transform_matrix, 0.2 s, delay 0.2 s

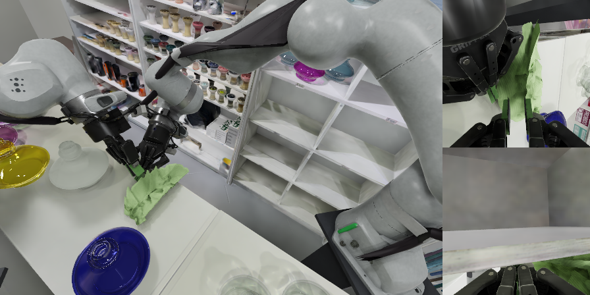R 269 115 14, -82 41 -40, -44 -90 0, 0. L 254 114 69, -45 -45 -77, -56 -53 64, 22. Camera -112 2 538, 65 -21 -72, -20 -97 10
right matrix: 0.361 -0.445 -0.820 0.269 -0.182 -0.896 0.406 0.115 -0.915 0.003 -0.404 0.014; gripper: 0.000
left matrix: 0.699 -0.556 -0.451 0.254 -0.715 -0.533 -0.452 0.114 0.011 0.638 -0.770 0.069; gripper: 0.022

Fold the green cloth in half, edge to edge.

right matrix: 0.362 -0.445 -0.819 0.268 -0.191 -0.896 0.402 0.113 -0.913 0.011 -0.409 0.009
left matrix: 0.702 -0.669 -0.245 0.235 -0.712 -0.658 -0.245 0.098 0.003 0.346 -0.938 0.106; gripper: 0.012
